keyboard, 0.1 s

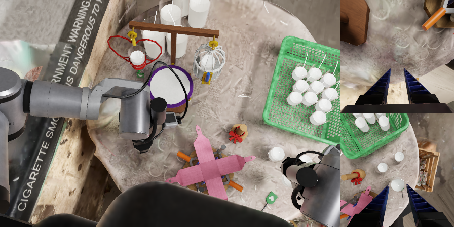R 351 776 69, 26 94 21, 66 -1 -75, 50. L -92 844 196, -1 100 0, 26 0 -97, 39. Camera 914, 0 95 32, 100 0 0

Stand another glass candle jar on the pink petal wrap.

R> a14 r7 w1 e1 x11
